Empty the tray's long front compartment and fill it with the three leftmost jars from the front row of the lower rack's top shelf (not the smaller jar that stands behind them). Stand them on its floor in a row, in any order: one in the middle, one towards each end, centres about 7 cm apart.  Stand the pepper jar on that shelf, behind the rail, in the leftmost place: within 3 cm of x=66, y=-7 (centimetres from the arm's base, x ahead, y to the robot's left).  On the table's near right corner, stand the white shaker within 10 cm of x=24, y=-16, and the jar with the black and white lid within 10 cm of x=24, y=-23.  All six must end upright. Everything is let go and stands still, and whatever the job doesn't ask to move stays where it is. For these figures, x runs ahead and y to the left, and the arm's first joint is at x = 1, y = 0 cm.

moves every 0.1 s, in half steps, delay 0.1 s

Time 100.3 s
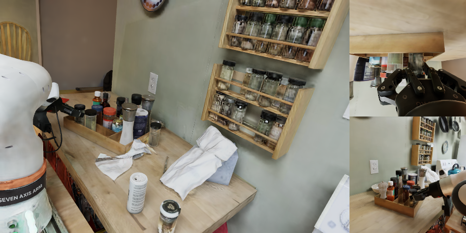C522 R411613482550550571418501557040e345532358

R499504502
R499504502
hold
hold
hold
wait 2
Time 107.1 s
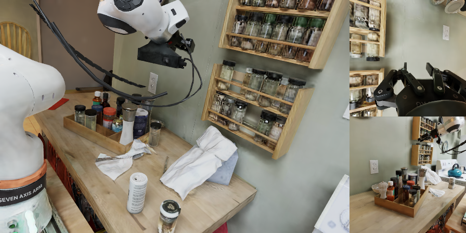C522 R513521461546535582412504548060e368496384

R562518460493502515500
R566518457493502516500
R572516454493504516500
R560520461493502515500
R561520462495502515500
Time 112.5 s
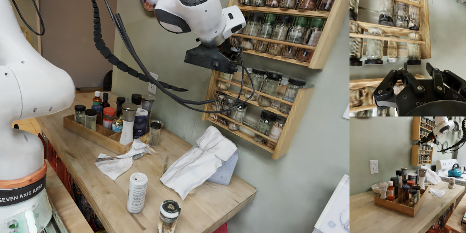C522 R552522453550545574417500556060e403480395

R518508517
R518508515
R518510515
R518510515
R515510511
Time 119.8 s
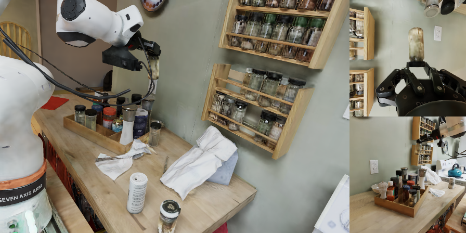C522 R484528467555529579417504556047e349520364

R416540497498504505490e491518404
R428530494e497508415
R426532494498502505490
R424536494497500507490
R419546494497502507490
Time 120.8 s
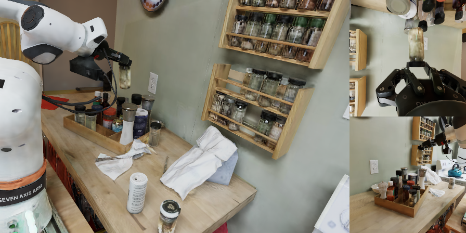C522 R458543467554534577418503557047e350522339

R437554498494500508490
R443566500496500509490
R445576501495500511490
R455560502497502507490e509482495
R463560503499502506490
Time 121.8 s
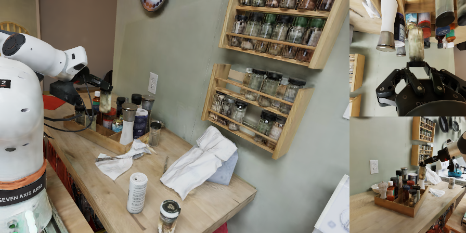C522 R444571465552544573418502557047e351521334

R495554515
R496546518
R496532518
R494522517
R494514517e489548504
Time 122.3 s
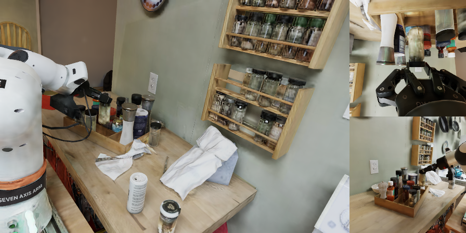C522 R444583465552546572418502558047e348529337

R493510516e492538503
R492508518
R492508518
R492508518
R493508516
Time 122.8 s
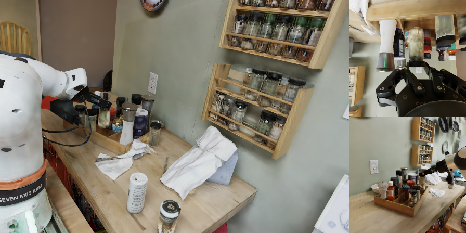C522 R444587465552545572419500558047e347534338

R494504517
R494496517
R494492517
R493488516
R493488516
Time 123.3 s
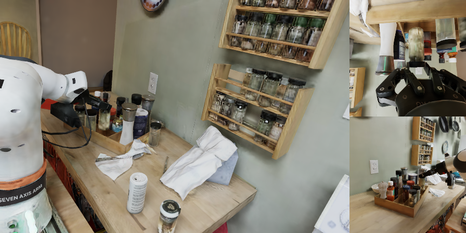C522 R445590465552545572419501558047e346536339

R491490516
R491490516
R491490516
R493488516
R493488516
R493490515
R494490513
R495492511
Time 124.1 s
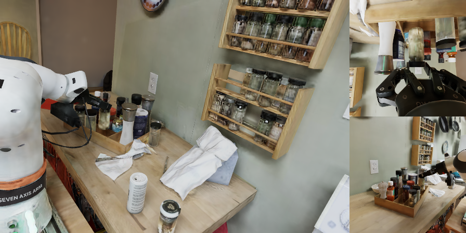C522 R444590466552544573419501558047e346537339

R495492511
R495492511
R495492511
R495492511
R495492511
R496492509
R497492507
R498494504
R499496502
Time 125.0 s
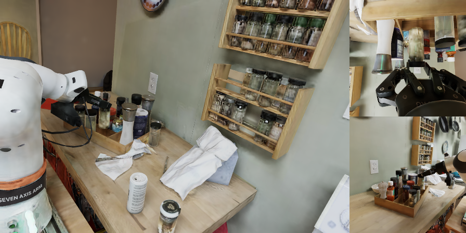C522 R444589467552543574418501557047e346539338

hold
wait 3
R496514500
R495530502499498502490
R493548501
R497556501
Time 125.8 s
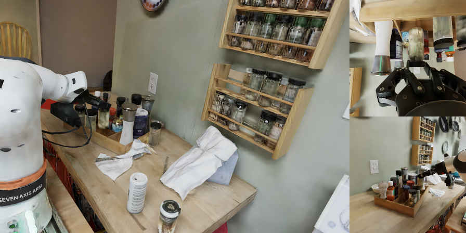C522 R443591467550544574418499557047e346540338

R502548501
R504542502
R504534502
R502530501e501548494
R502526501e502546492
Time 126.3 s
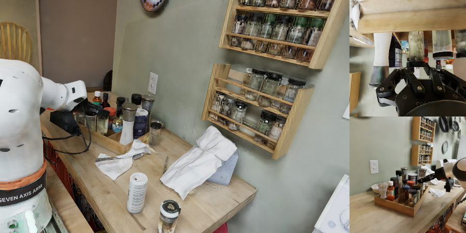C522 R442599467550544574417500556047e345546339

R502524501
R502518501
R500518500
R501520498
R501520498
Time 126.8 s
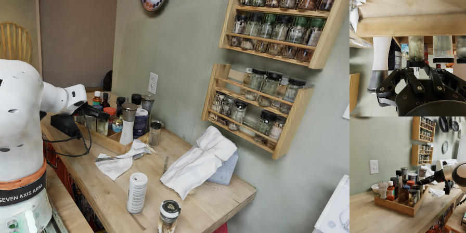C522 R442602468550544574417501555047e345551339

R502516496
R502510496e504522491
R502506496
R501506498
R499504497
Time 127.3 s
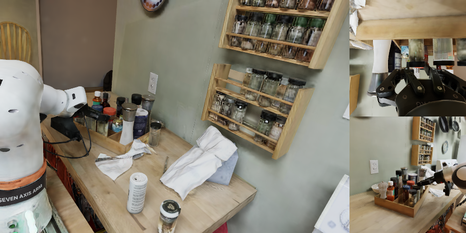C522 R443604468550544574417501556047e345553338

R499506497
R500506496
R500506496
R500506496
R500506496
R498506495
R497504497
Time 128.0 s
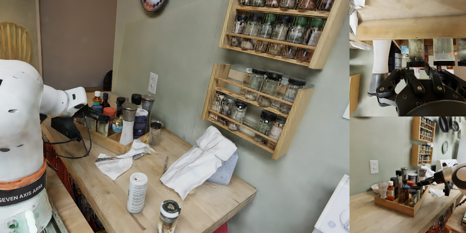C522 R443604468550544574417500556047e346554338

hold
R496500498
R496500498
R496500498
R496500498
R497500497
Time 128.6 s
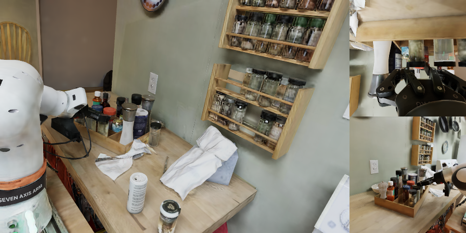C522 R443604468551544574417500556047e346554338

R497500497
R497500497
R497500497
R497500497
R497500497
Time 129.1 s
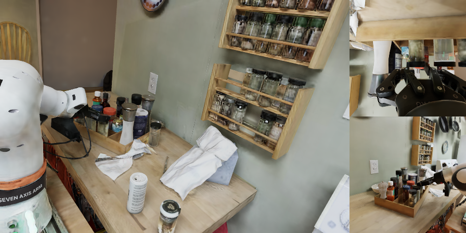C522 R443604468551544574417500556047e346555338

R497500497
R497500497
hold
R500500496499500502514
R502500496499502502513
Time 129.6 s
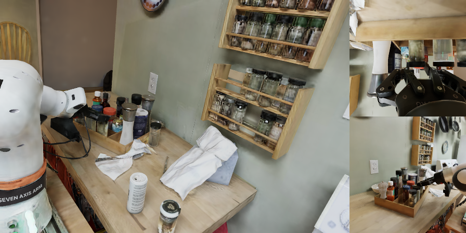C522 R442604468551544574417501556047e346555337

R502500496499502502513
R502500496500502500507
R502500496
hold
hold
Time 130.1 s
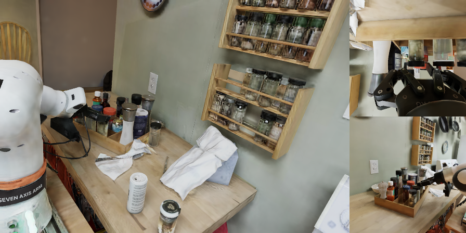C522 R442604468551544574417501556060e346555337

hold
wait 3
R495488487
R489472475
R477456468499498502500
R467446463498496504500
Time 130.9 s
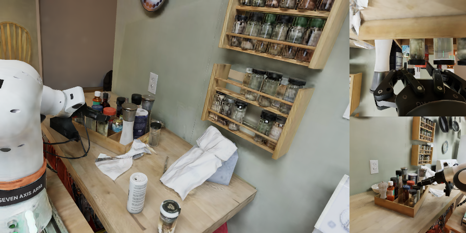C522 R442602466552542574418501557060e346553336

R447458482498488505500
R431476501497482507500
R423492520496478505500
R423498533497476501500
R445500530496480500500e507516481
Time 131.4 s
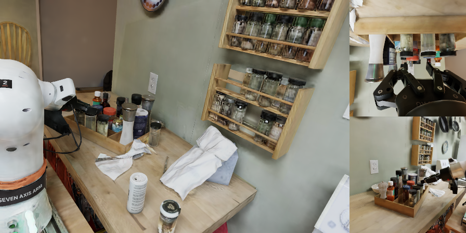C522 R431596465545543578414499550060e349545327

R458504534496482498500
R469502539499484497500
R482506540501488498500
R492510541501490498500
R502516538502494496500
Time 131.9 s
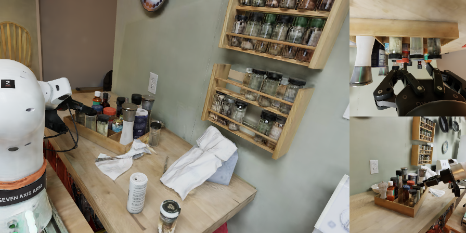C522 R423598468538545581410500543060e349547325

R511520538
R512518532
R512518532
R510516531
R508516530
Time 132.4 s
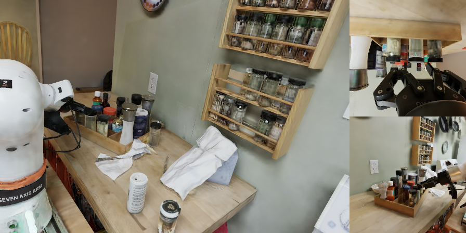C522 R424601471539545581410501543060e349552327

R508516530e495536526
R509516528e494534528
R509516528
R507514527
R506508525501494498500
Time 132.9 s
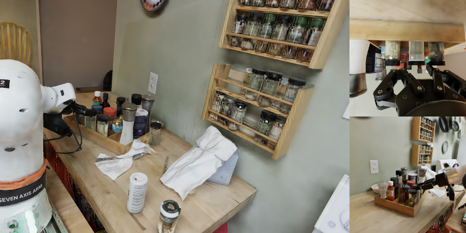C522 R425604473539545581410500543060e348555330

R503504521501494498500
R502502519501494498500
R503502517501494498500
R501502516501494498500
R501502516501494498500
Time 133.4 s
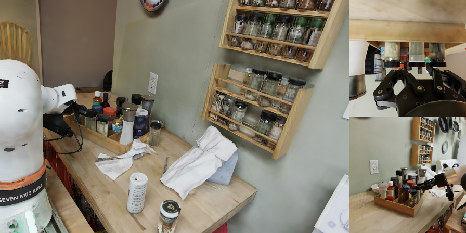C522 R426605474539545581410499543060e348556331

R501502516500494496500
R501502516500494496500
R503502517500494496500
R503500517501494498500
R503500517501494498500
R503500517501494498500
R503500517501494498500
R504500515502494496500
R502498514
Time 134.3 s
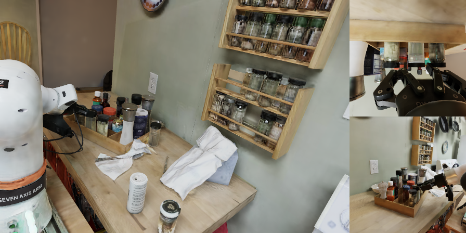C522 R425605475538545581410499543060e348557331

R501498512
R501500512
R499502511
R499502511
R499502511
R500502509
R500502509
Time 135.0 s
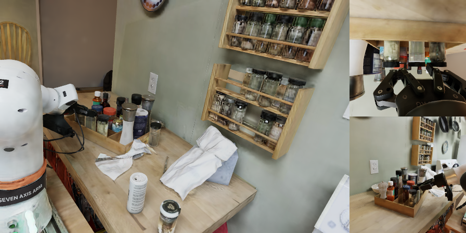C522 R426605475538544582409500542060e348558331

R500502509
R500502509
R501502507
R501502507
R501502507
R501502507498498499460
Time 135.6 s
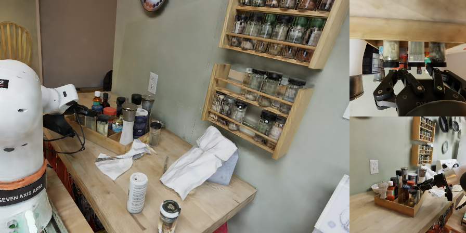C522 R426605475537544582409500542060e348559331

R501502507498498499460
R502500505500500500460
R502500505500500500460
R502500505500500500460
R502500505500500500460
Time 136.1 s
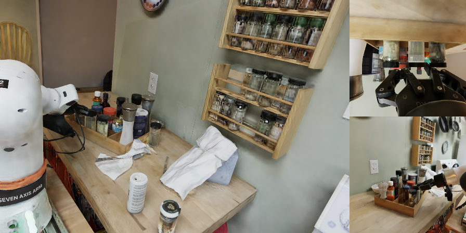C522 R426605475537544582409500541050e348559331

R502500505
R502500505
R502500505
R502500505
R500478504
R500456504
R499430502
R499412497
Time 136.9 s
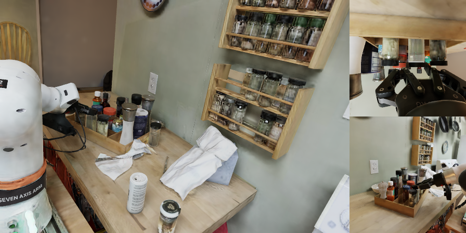C522 R426603477537543582409500541050e347557333

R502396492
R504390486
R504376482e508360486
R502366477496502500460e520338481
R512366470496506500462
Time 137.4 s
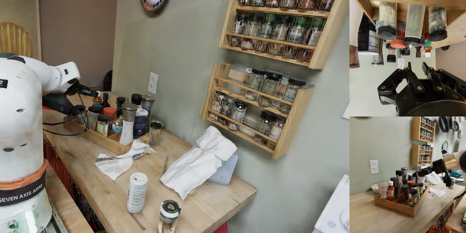C522 R426581480538540583409501541033e347546333

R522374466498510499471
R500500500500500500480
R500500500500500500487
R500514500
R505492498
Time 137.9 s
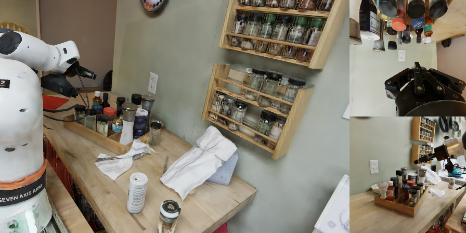C522 R426566480539538584410500543000e348531333

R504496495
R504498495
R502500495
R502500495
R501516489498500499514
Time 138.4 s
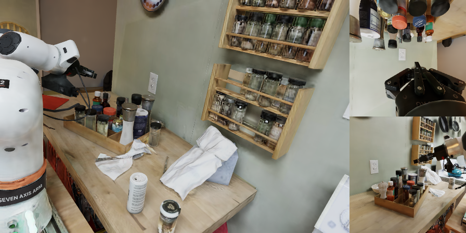C522 R427565480540537584410501543000e348533333

R499532484497498501510
R496560474495496502526
R494580464493494501518
R497562468496496500516
R495564463496494500526
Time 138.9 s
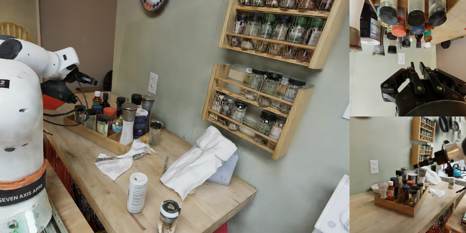C522 R426573478538540583409501542026e348535333

R494568460496492500519e510538458
R496556465496494500517e510526465
R497562468496494500519
R496570470496494500510
R499576478497494501510
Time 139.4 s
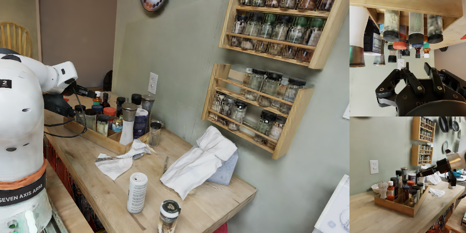C522 R424586474536543583408500539054e348541329

R502570486
R502542492
R502526501
R503520508
R503522512
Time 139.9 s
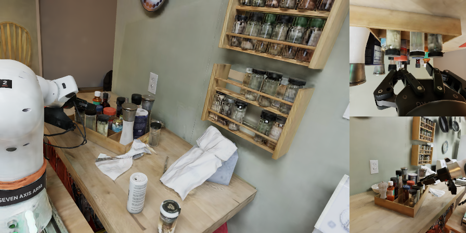C522 R425597472534544583407501537059e348549328

R507526514
R508520512
R508518510
R507516510
R505516509
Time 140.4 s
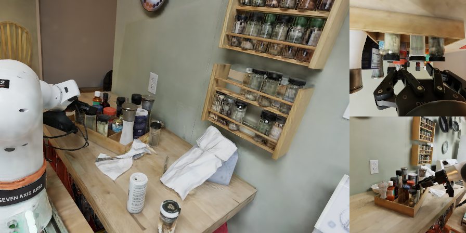C522 R426601475534544583407501537059e348554331

R505516509
R504516511
R504516511
R503514508
R503508503
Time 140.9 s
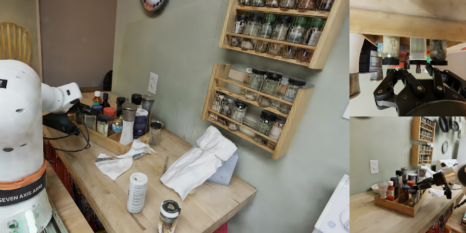C522 R427604477534544583407501537059e347557333

R502504501
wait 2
R499502497
R497502497
R497502497
R497500497
R497500497
R498500495e506514487
R497500497
R497500497
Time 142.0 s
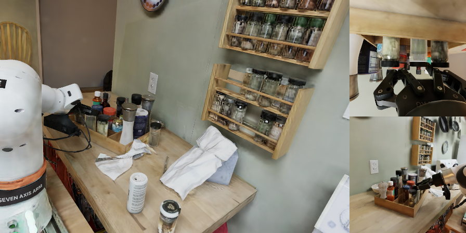C522 R427604478534544583407502537059e347559334

R497498497
R497498497
R495498496
R496498494
R496498494
R496498494
R495498496
R495498496
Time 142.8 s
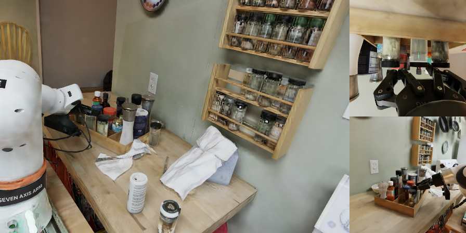C522 R427605478534544583407502537059e347560334

R496498494
R498498495
R498498495
R498498495
R498498495
R496498494
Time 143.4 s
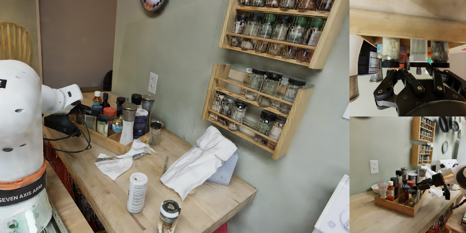C522 R427605478534543583407501537059e347560334

R498496495
R500496496
R502496496
R502496496
R500496496
R500498496
R499498497
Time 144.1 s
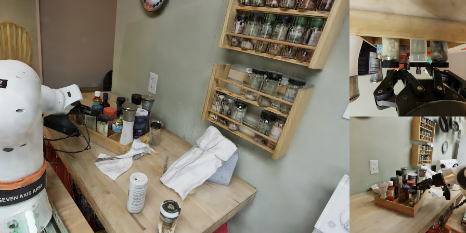C522 R427605478534543584407500537059e348561333

hold
hold
hold
hold
hold
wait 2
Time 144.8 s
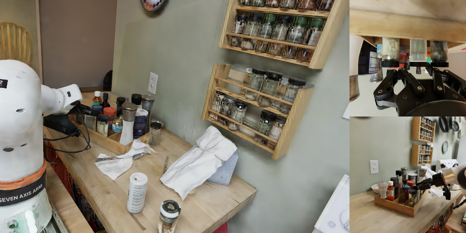C522 R427604477534543584407501537059e348561333

hold
R501500498500500500460
R501500498500500500460
R500500500500500500460
R500500500500500500460
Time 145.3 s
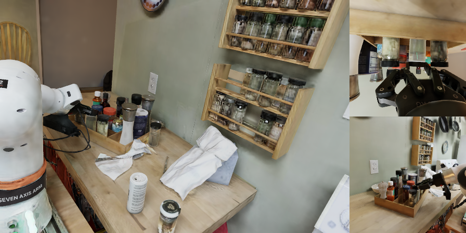C522 R427604477534543584407501537049e348561332

R500500500500500500460
R500500500500500500460
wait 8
R500478500
R500456500
R500430500
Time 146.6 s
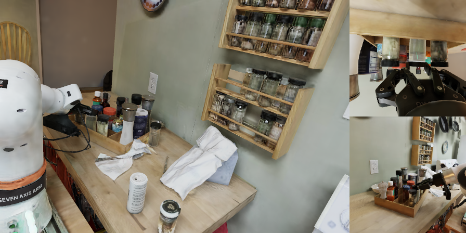C522 R427604477534543584407502537049e348560332

R499414497
R498404495
R499396493e495380502
R502378492500504504490e501358503
R502366490499506502490
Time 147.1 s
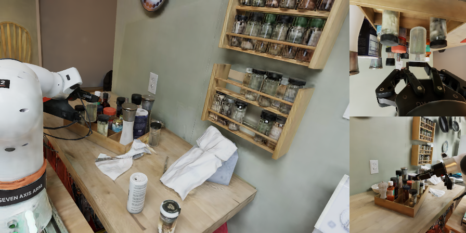C522 R426589478534542584407502536049e348554331

R519358487501510498490
R532360484503514497490
R568378481503516497490
R598394479504518495490
R626408479505518494490
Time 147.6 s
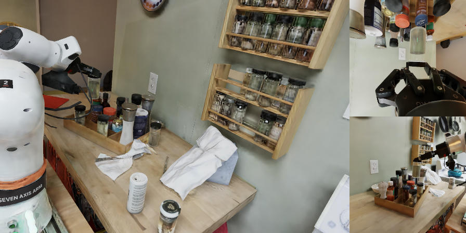C522 R429561477539538584409502541049e349532331

R643412480507518490490
R651414483505518489490
R653408487506518487490
R652404486508516486490
R651400483509514484490
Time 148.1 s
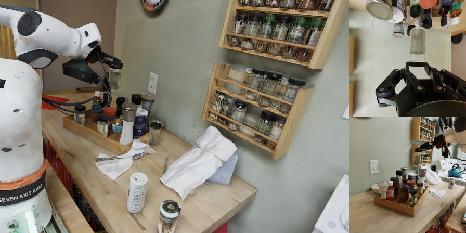C522 R452546473548534581414502551049e348528340

R647400477510514483490e492496617
R646398474510512483490e500486619
R628408475511510485490
R614416477510508487490
R603422477510508487490
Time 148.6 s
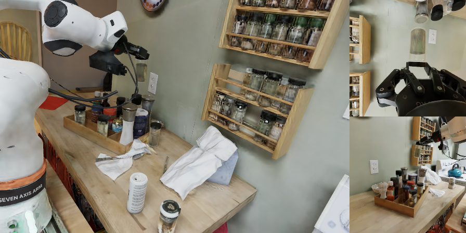C522 R475534469556529578418504557049e346528357

R576438484508506488490e517468563
R575440481509504489490e519464559
R576440478509504489490
R588436470509504489490
R581446473509504491490
